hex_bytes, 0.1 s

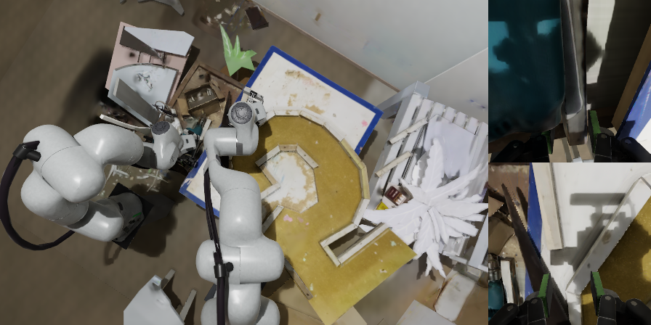R -7 1176 275, 1 99 17, 92 6 -39, 46. L -272 1326 96, 11 94 -32, 88 -24 -40, 42. Camera 1359, 0 100 8, 100 0 0

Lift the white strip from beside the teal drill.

8497A886A7F98057C17937FE8007FC80080080084E
